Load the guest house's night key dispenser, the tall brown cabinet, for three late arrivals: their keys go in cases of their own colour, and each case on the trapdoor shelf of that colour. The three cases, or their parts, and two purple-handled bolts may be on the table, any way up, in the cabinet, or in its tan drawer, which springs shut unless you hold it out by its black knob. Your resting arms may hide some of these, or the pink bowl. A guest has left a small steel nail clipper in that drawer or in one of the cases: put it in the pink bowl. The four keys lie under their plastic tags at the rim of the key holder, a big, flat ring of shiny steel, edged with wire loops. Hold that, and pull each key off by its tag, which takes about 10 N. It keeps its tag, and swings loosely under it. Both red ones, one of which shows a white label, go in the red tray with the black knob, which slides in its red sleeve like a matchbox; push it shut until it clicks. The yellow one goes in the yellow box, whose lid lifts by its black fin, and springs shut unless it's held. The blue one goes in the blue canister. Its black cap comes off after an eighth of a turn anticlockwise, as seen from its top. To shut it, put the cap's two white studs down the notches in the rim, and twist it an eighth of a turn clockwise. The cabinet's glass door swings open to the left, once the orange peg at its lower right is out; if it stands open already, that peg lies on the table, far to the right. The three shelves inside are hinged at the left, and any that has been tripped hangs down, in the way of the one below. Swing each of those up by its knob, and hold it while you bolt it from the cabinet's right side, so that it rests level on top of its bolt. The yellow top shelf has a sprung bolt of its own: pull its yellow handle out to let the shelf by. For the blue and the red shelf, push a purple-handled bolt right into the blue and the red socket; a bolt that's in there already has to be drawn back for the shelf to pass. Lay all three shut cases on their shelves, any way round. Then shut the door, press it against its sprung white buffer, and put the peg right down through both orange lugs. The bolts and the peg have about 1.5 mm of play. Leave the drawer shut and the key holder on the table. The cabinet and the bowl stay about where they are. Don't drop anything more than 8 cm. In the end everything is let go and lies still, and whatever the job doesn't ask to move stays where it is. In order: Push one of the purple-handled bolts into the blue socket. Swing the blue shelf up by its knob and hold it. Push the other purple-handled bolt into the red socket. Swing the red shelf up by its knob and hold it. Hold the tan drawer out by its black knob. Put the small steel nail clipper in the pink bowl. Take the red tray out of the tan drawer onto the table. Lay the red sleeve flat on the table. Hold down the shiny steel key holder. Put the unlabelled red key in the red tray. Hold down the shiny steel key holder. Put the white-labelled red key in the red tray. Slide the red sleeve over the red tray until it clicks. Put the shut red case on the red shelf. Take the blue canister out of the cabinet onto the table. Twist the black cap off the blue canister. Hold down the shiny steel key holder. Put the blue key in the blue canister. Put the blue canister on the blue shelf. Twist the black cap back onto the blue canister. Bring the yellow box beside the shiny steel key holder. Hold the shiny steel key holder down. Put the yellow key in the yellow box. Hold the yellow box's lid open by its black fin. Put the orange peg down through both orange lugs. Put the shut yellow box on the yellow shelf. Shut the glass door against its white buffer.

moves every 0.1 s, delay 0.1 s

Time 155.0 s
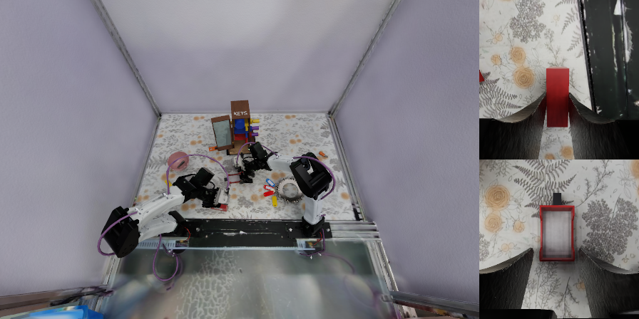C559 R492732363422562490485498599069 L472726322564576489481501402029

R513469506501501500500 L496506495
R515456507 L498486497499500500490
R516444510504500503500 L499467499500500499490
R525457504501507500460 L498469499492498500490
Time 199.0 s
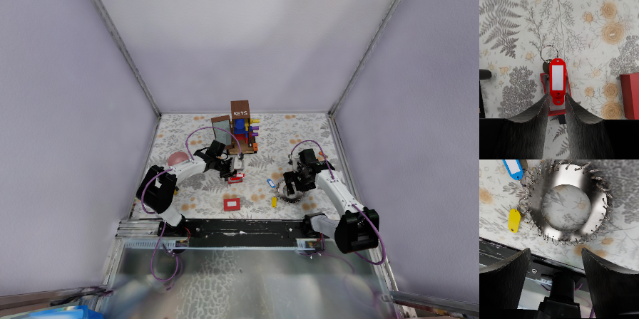C559 R561720338480597516594515530077 L489723362573568501495506400022

R460497500511480513500 L476518499496496508490
R464497501510483512500 L483520497497498506490
R461497500510481513500 L488518496497499505490
R457497501511480514500 L493514496498500503490
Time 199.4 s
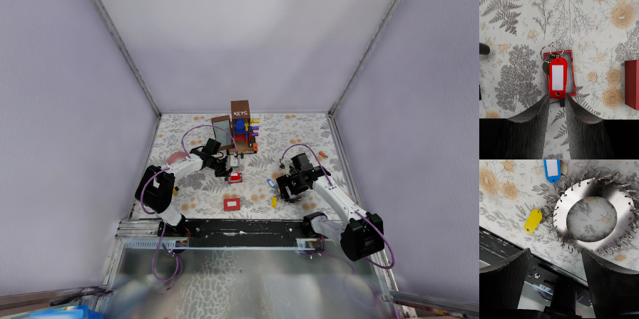C559 R552720336470593519587518546077 L483725363569572503501503400022

R450497498513476515500 L496510496
R447496498514474517500 L497508496
R447494499515475517500 L497507497
R446493500515475518500 L498506498
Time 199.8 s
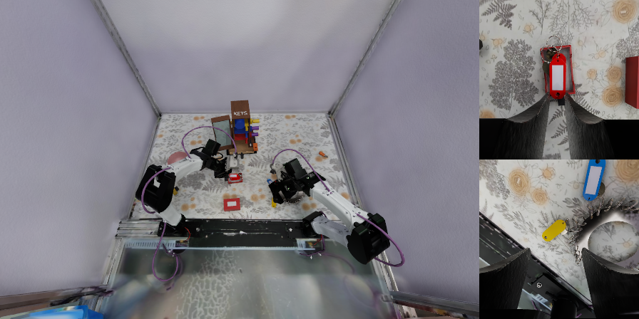C559 R541721333458588520573521565077 L482726363568573502501502400022

R445493500514474517500 L498506498
R445493499514474518500 L498506498
R444493499514474518500 L498506498
R444494497514473518500 L498506498
